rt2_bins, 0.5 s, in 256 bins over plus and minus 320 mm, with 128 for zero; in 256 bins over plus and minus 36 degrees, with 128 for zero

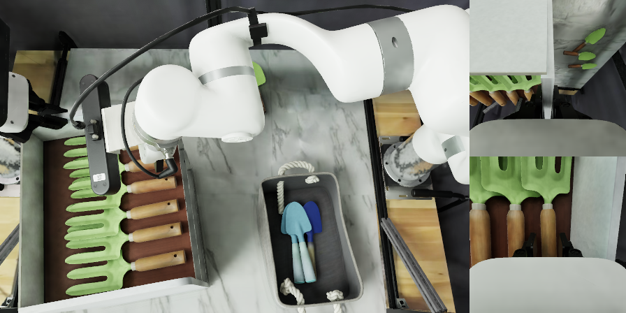R -63 89 349, 19 30 -93, 95 19 26, 31. L -40 244 395, 11 -63 -77, 98 18 0, 11. Camera -333 -72 1007, 34 0 -94, 1 -100 0

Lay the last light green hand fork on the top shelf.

0 128 121 143 128 128 128 166 128 130 131 128 128 129 126
